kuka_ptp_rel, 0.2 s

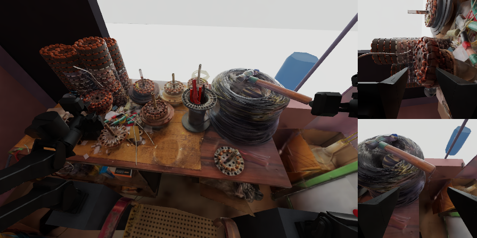R joints 0 61 68 -47 1 -1, 310 -405 288, 76 -2 -64, 0 -100 3, 83. L joints -1 48 9 31 -10 89, 309 424 180, 98 15 -13, -13 -2 -99, 47. Camera -34 17 569, 64 7 -76, 11 -99 0

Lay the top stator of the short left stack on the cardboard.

R: GRIP(84.5)
L: PTP_REL {A1 0.34, A2 10.25, A3 0.18, A4 12.42, A5 -0.38, A6 0.14}
L: GRIP(47.7)
